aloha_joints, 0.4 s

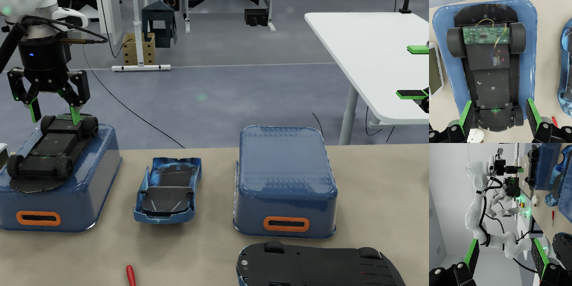R joints -31 17 13 -108 77 77 -34, 569 -314 304, 2 100 0, 0 0 -100, 76. L joints -29 24 27 -85 -11 106 10, 663 313 180, 0 1 -100, -15 -99 -1, 76. Camera -85 34 571, 86 -3 -52, -4 -100 0
[-0.509, 0.414, 0.474, -1.489, -0.199, 1.846, 0.166, 0.86, -0.534, 0.304, 0.225, -1.893, 1.344, 1.341, -0.594, 0.85]

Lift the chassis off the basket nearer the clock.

[-0.487, 0.439, 0.478, -1.456, -0.218, 1.830, 0.152, 0.85, -0.534, 0.304, 0.225, -1.893, 1.344, 1.341, -0.594, 0.84]
